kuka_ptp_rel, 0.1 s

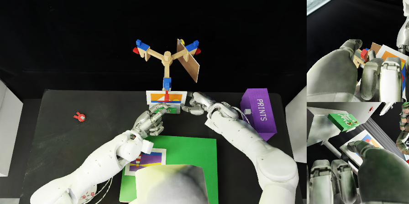R joints 79 -28 -14 52 -49 -8 15, 604 -61 110, 5 82 -58, -99 11 8, 2, tips -41 -92 191, -38 -99 191, -22 -77 99, -1 -79 92, 17 -86 81. L joints 48 -39 22 89 -6 -5 12, 514 10 236, 24 -83 50, 70 -21 -68, 28, tips -45 80 196, -44 115 196, -20 76 100, 0 78 94, 19 84 83. Camera 49 44 1232, 45 1 -90, 2 -100 -1

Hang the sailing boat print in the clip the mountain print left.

R: PTP_REL {A1 0.02, A2 -0.13, A3 -0.05, A4 0.17, A5 0.03, A6 -0.03, A7 -0.04}
R: GRIP(0.0)
L: GRIP(28.2)
